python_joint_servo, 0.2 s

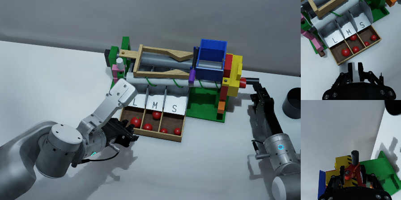R joints 23 13 -7 -75 107 14 -16, 669 -188 122, 93 32 -16, -16 -4 -99, 31. L joints -53 45 58 -104 -88 51 31, 534 108 127, 61 -34 -72, -49 -87 0, 12. Camera 103 -15 1043, 48 8 -87, 15 -99 0
right.servo_j([0.399, 0.224, -0.124, -1.314, 1.875, 0.247, -0.277])
right.gripper.move(0.031)
left.servo_j([-0.927, 0.789, 1.005, -1.816, -1.527, 0.883, 0.538])
left.gripper.move(0.012)

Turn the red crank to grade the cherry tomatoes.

right.servo_j([0.364, 0.235, -0.114, -1.351, 1.879, 0.241, -0.293])
right.gripper.move(0.032)
left.gripper.move(0.011)
